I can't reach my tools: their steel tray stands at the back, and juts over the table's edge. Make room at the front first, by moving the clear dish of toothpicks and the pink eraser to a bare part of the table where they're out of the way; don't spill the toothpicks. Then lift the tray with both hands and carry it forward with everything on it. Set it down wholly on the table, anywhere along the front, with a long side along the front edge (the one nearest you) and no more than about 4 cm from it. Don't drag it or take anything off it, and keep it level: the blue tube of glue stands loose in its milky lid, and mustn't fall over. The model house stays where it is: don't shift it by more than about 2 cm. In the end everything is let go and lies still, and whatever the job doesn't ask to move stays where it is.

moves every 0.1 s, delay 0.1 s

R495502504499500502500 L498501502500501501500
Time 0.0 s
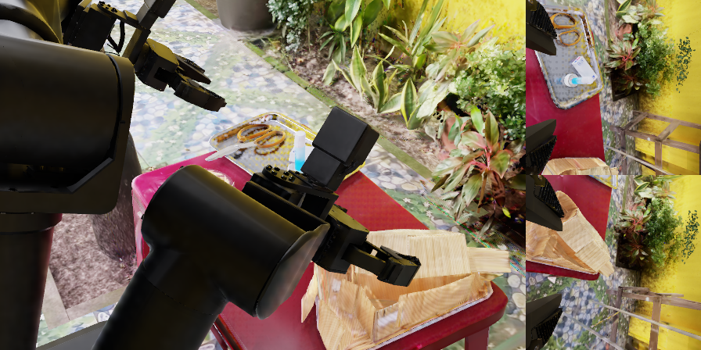C536 R541629387563557552564500423082e453619306 L484629482576557529536499407083e368618443

R491503508497500504500 L496503503500502501500
R485503516496501506500 L491506508499505503500e483487525
R481504521494501507500e540504514 L486510512499508505500e477480535
R478510519491502510500e546500506 L482511519500508506500
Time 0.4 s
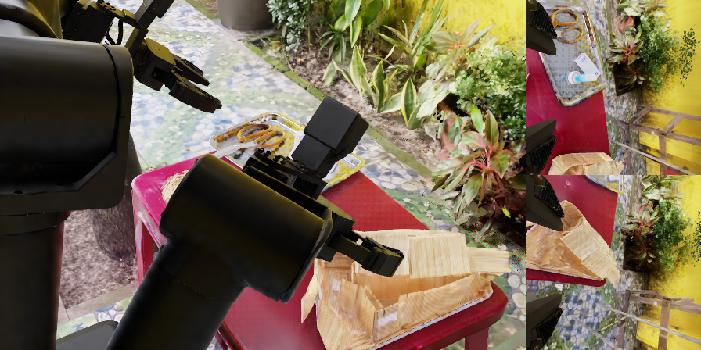C536 R536631392560563550563500423082e459621313 L482631483577560523530498405083e364615449

R473511523490501512500e554493495 L481513517499509507500
R468514525489501514500e582469465 L481514518499510507500e475465537
R465518524487501515500e611439451 L481513518500510507500e475461535
R464522519486500514500e621418467 L479515517500510508500
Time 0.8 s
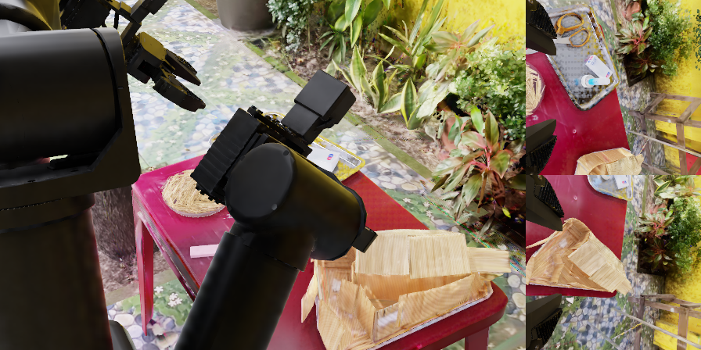C536 R528631401553573544562503422082e479616309 L475635490574566512516499401083e355604462

R466523515486501513500e613412497 L480514517500510507500
R470522511486503512500e597414523 L480514518501509507500
R473521510485504511500e580423541 L480514517501509508500
R476520510485504511500e563435552 L481514517501510507500
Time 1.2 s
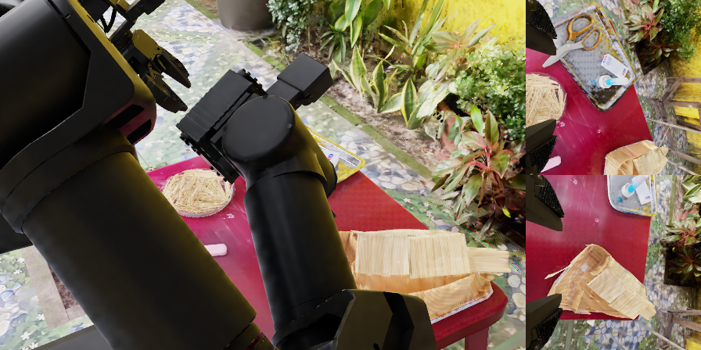C536 R514636411539584537563505422082e513593309 L467641496568573501501499400083e349590472

R479518512485503510500e546449557 L481513518501510507500
R482513516488502508500e527467554 L480514516501510508500
R484508518493501506500 L483512515502509506500
R489505512496500504500 L488509511501506504500
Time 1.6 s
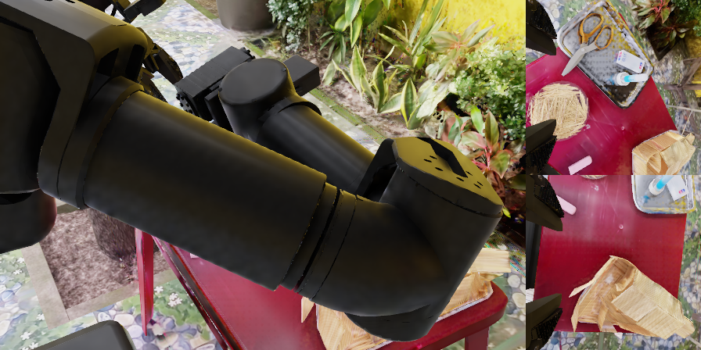C536 R504642417526594520560500420082e528577328 L460646502560579492486500401083e347580478

R491504510497501504500e505490521 L490507507500504503500
R491504510497501504500e506486522 L492505507501504503500
R492503509497500503500 L493505507501503503500
R493503507497500503500 L495504505501503502500
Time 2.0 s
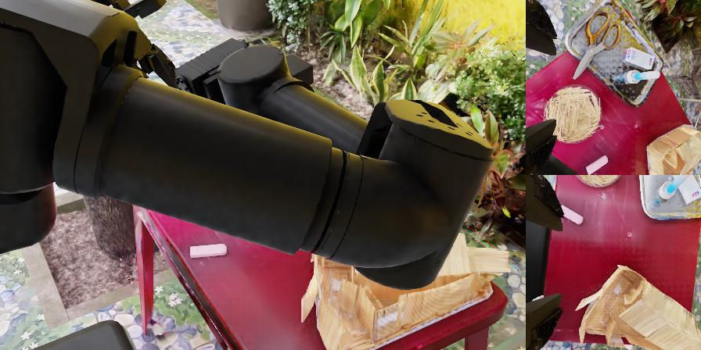C536 R499644421520597515559500419082e530574338 L456648505556582489480500402083e347576481

R494502506498500502500e503487515 L495503504
R498501504e505481512 L497502503500501501500
R499501503499500500500 L498501502
R497501503498500501500 L498501502500502501500
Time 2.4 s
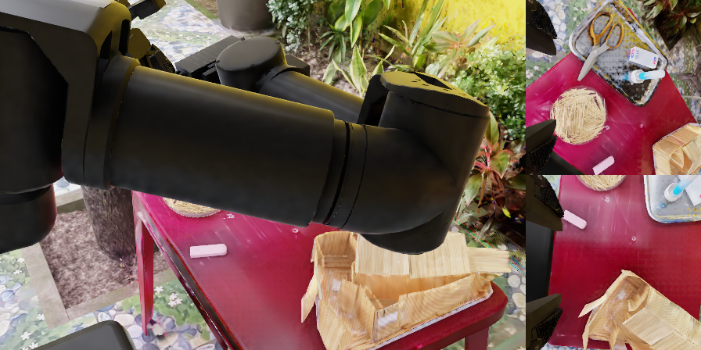C536 R497645423517598513559500419082e531570342 L455649506554583488478500402083e347575482

R496501504499500502500e502485512 L497501502
R497501505499501502500e503481512 L497501503501501501500
R499501504 L498502502
R499501502
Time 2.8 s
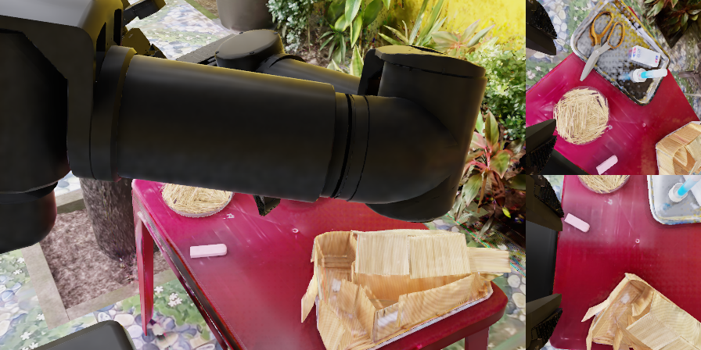C536 R495645425515598511558500419082e532565347 L454650507553584487476500403083e347574482

Re501494503
Re501494502
hold
hold
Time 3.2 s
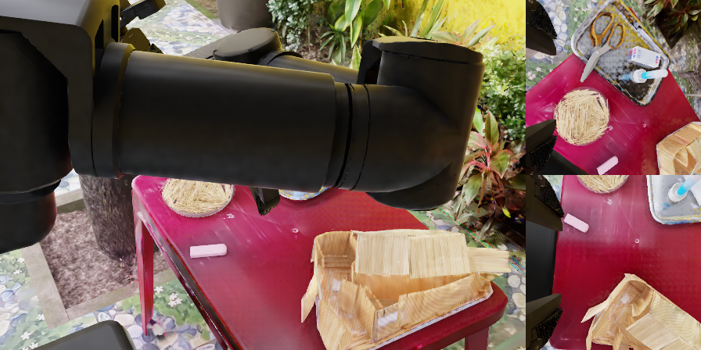C536 R495645425515598510558500418082e532564348 L454650507553584487476501403083e347574482

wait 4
R497504503500502500500 L500502499500502500500
R494508506500504500500 L500504498500504500500
R489517509500507499489e495502523 L500510497500507500500
R486523511500510499489e492504531 L500515495500509500500
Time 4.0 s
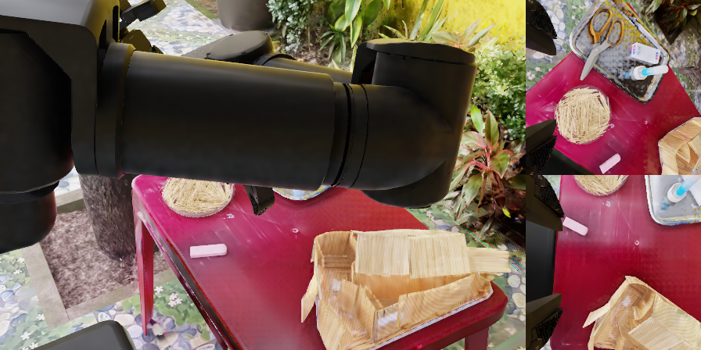C536 R493648427515598511554500416082e531566352 L454651507553584485471501404083e348573483

R486524512500510498483 L500520493499511500493
R486525513500511498487 L500523492499513500493
R484526512500511498485 L500524492500514500490
R484526512500511498489e482515531 L501523492500515500493
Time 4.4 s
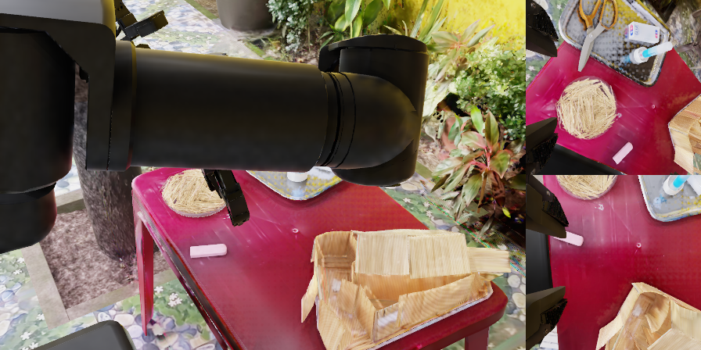C536 R487657433520598509541500409065e526570364 L454659504550583475455501411077e352571488

R484526512500512499485e480513531 L501524492499515500492
R486525513500511498489 L500525493499514500495
R486527512499511498486 L500526494500512500494
R487526510499510499490 L500524496500510500500
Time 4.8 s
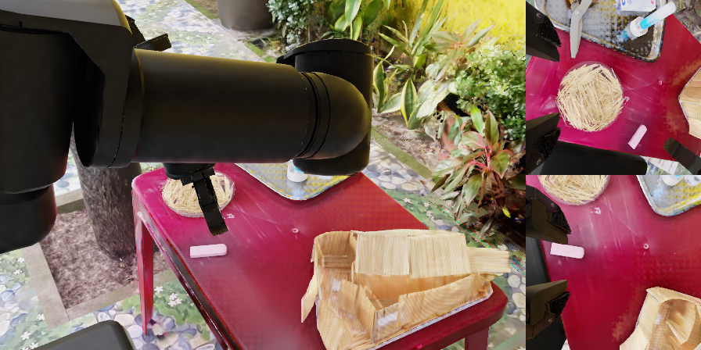C536 R480667439524597507525500403049e517577375 L455669500544582464437500422069e361568496

R493517506500506499494 L501515498500507500500
R495515503500504500493 L506511498499504498500
R495515503500504500495 L506509500500503498500
R495516501499504500500 L503511499
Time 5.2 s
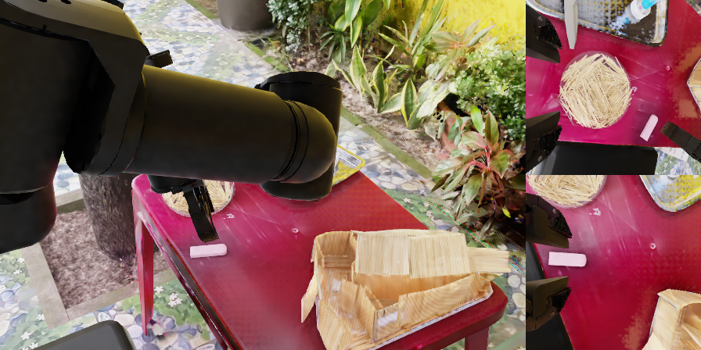C536 R477674442526596505517501402040e510587377 L454676499540582460429500429066e364574496

R495514501499503501500 L503508499500501499500
R496511501 L502506499500502500500
R498506500 L503503500
R499505500 L504502501
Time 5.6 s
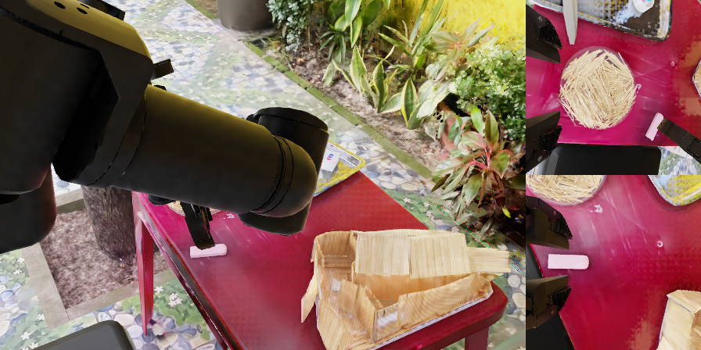C536 R476678443526597504515500401038e505595375 L455680498539582459428500431066e365579494

R499505500 L502503500
R499506499499501500500 L501504499
R499507500 L502503500
R499507500 L502503500
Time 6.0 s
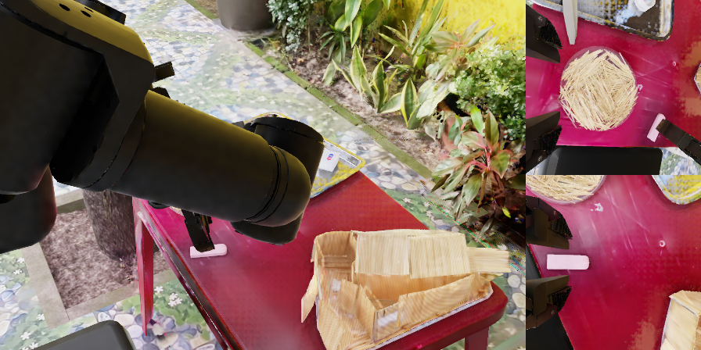C536 R476680443526596504514500401038e504598374 L455681498539582459428500431066e365580494

R499505499 L502502500
hold
hold
hold
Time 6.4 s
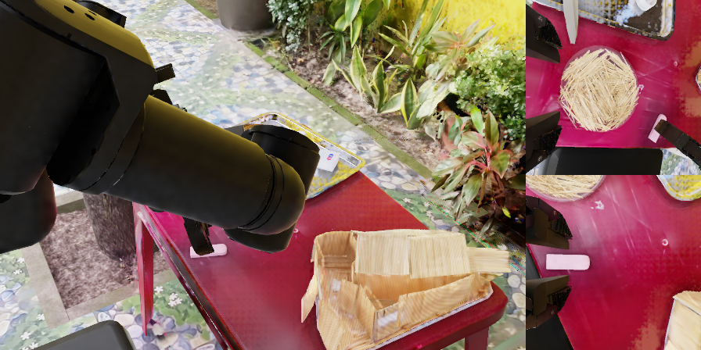C536 R475682443526597503514499401038e502600373 L455682498539582459428500431066e366582493

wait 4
R500501500 L500502500
R500503500 L500505499
R500504499 L500506499
R500503500 L501504499
R500504500 L501504500
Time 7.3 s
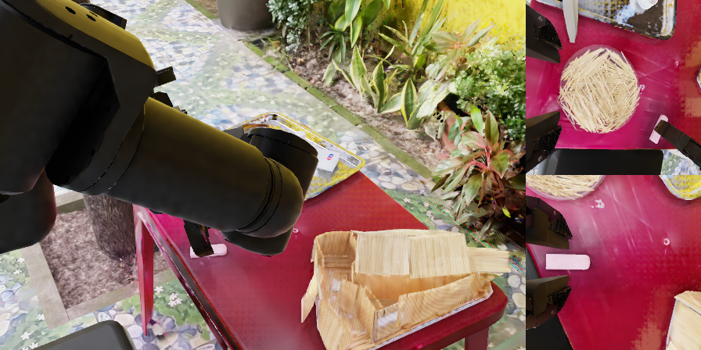C536 R475683443526597503514499401038e502600373 L455684498539582459428500431066e366583493

R500504500 L501505500
R500504500 L500506499
R500503500 L501504499
R500503500 L500505499
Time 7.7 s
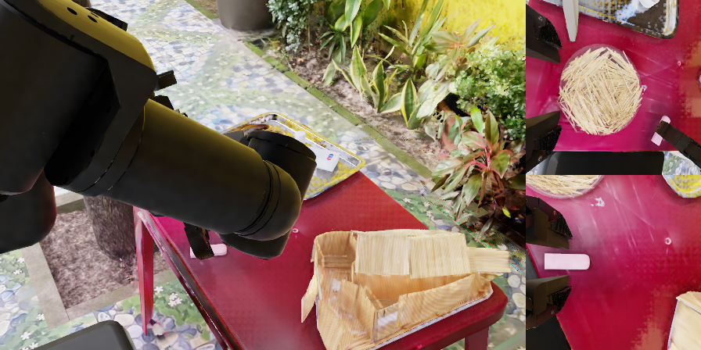C536 R475684443526597503514499401038e501601372 L456685498539582459428500431066e367585492

R500504501 L501505500
R500505501 L500506499
R500504500 L501504500
L500505500
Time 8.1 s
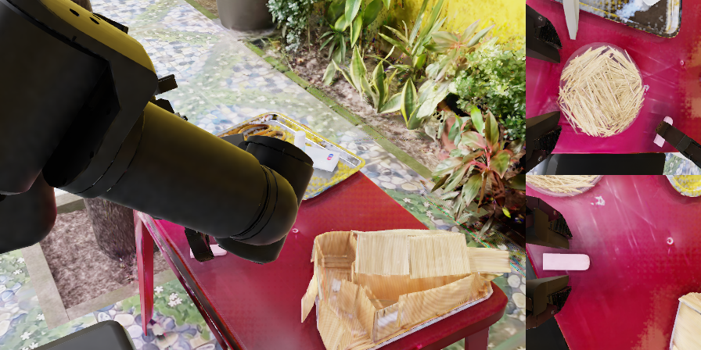C536 R475686443526597503514499401038e500602372 L456688498539582459428500431066e367587491

L500505500
L500504500
L500503500
L500500500
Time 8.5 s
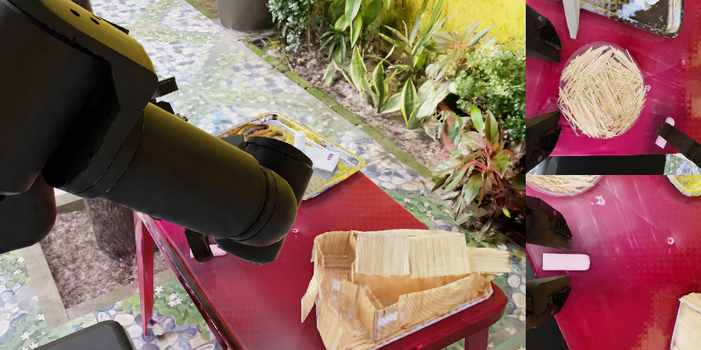C536 R475686443526597503514499401038e500603372 L456689498540582459428500431066e368588491

L500500500
hold
hold
R500502500
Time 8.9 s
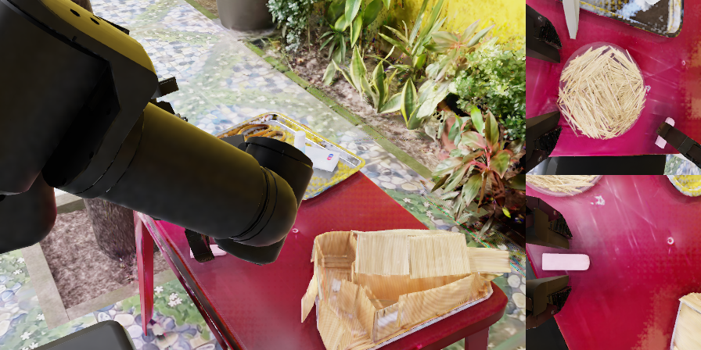C536 R475686443526597503514499401038e500603372 L456689498539582459428500431066e368588491

R499505500
R499506500
R499505500
R500500500
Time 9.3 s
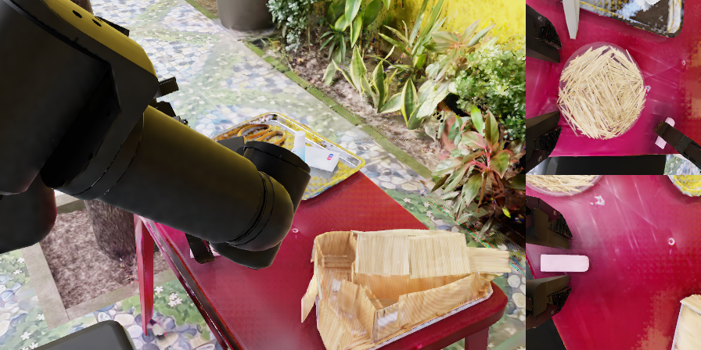C536 R475687444526596504514500401038e499604371 L456689498539582459428500431066e368588491

R500500500
hold
hold
hold
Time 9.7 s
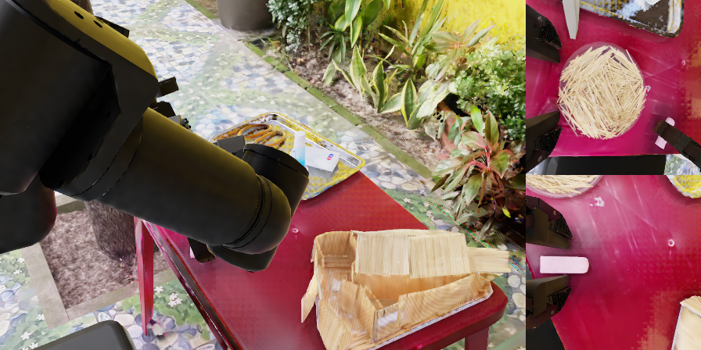C536 R476687444526597503514500401038e499604371 L456689498539582459428500431066e368588491

hold
R499499497500500500490 L500498500
R499497495500500500490 L500496500
R499498497501500500478 L500497500
R500499500501499500482 L501498501
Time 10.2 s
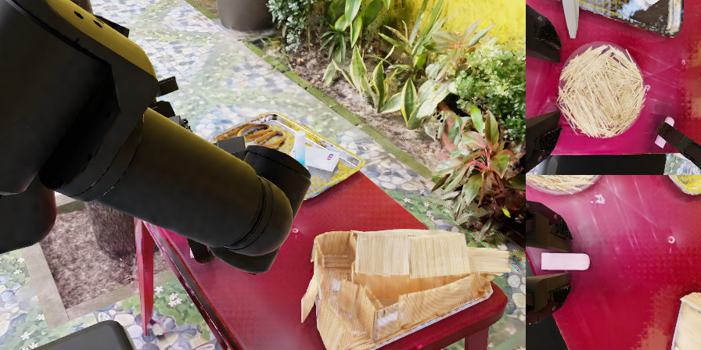C536 R475687443526597503514500401028e499604370 L456688498539582459428500431066e368588491

R500500500500499500488
R500500500500500500491
R500500500500500500491
R500500500500500500491
